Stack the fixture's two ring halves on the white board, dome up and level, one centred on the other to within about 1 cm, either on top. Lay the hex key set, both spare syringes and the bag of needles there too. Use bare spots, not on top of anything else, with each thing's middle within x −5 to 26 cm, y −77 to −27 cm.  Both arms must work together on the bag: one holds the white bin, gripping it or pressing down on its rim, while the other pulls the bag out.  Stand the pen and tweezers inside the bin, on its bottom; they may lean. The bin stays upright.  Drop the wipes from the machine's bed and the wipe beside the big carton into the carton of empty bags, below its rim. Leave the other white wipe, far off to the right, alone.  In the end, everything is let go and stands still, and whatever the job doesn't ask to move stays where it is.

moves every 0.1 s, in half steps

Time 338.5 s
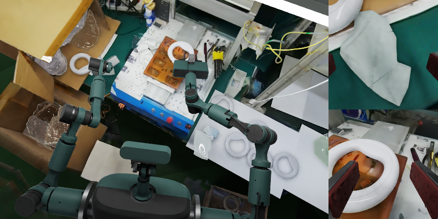C574 R535756394506550586600501492047e580693284 L413812406468583546580497561087e427724305

R523534553 L492574499
R515538538 L496552499
R507532525 L498526498500500500460
R502526514 L500508498500500500460
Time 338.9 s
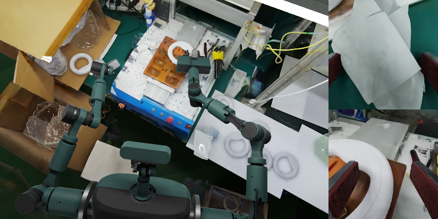C574 R538763402507550586600501492047e579701287 L412820406468582546580498560063e425731306

R501514504500500500462 L502500500500500500460
R500504500500500500462 L500502498500500500460
R500500500500500500477 L500502500500500500460
R500500500500500500486 L500500500500500500476
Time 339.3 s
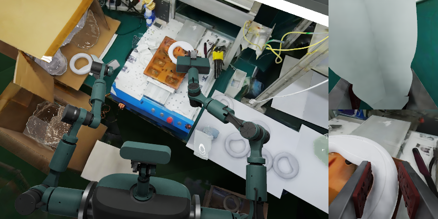C574 R538764402507550586600501492024e579702288 L411820406467583546580498560021e425732306

R500500500500500500486 L500500500500500500480
R500500500500500500486 L500500500500500500480
L500500500500500500480
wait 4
R503480490 L501476492
R505458479 L502452484
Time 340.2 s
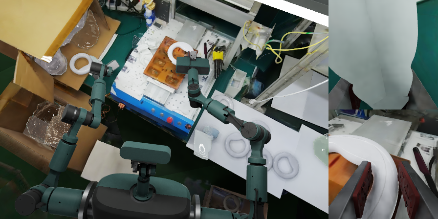C574 R537762400506551586600500493024e581699286 L411818404467583545579499561021e427726305

R534464449500496500490 L494430456500502498490
R566480421500494500490 L485420429
R587492410502494498490 L476442408500504498490
R593500407502494498490 L465474390498504498490
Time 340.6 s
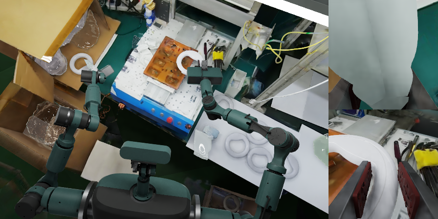C574 R548758386502550587600501497024e596689279 L408806390469583546581498559021e432704297

R595504405500494500490 L460488382498502496490
R595504405502494500490 L459492384498504496490e456404471
R593506405502494500490 L457492385496504499490e449414476
R590506404500494500490 L461492384496504499490
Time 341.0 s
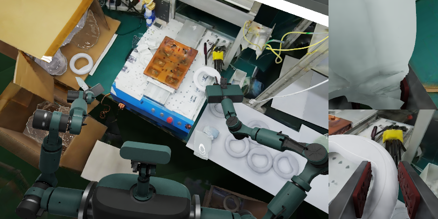C574 R570759362497549587600500503024e624687263 L397806360471586542582499557021e424683290

R593512405500494500490 L458494380498504496490
R593522409502494500490 L456496383498504496490
R586556434502496500490 L445502390498500498490
R577588454500496500490 L436508395498494498490
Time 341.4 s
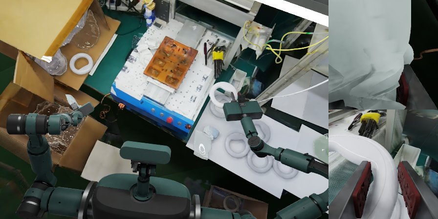C574 R589767346494548588600499507024e643694247 L385807335473587541583499556020e412673288

R554614485 L421520407498486498490
R536626511 L409530419498482498490
R521632521 L397538435498478498490
R516628528 L392544445498472498490
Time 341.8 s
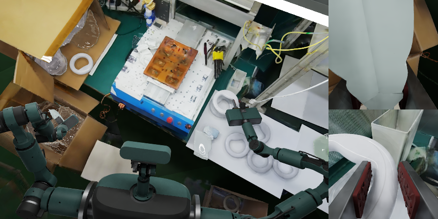C574 R596791347494549587600499508024e646708251 L367812320469588537575499566020e395674296

R511610521 L389550466500474500490e407554548
R506596511 L386556479500478500490e406560540
R503570506 L387560499498484500490
R500550500 L389562516498486498490
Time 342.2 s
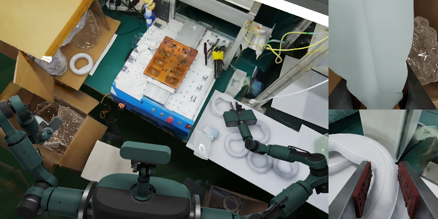C574 R599813350494549587600499508024e643722259 L339825318463588531563499578020e372688305

R498524500 L395562534500490498490
R498506500 L401562545
L415556541500496500490
L428548536
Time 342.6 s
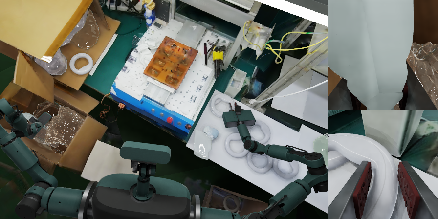C574 R598815350494549587600499508024e643724260 L319836327462588530559499581020e356699306

L447534527
L466524517
L483512508
L496504501
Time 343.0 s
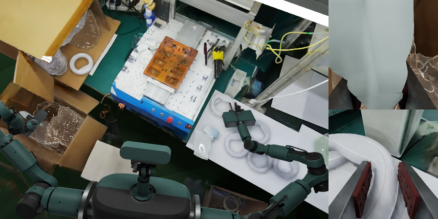C574 R598815350494549587600499508024e643724260 L312841330462588529559498581020e350704305

hold
hold
hold
R500498500500500500514 L500500500500498500540
R500500500500500500514 L500500500500500500540
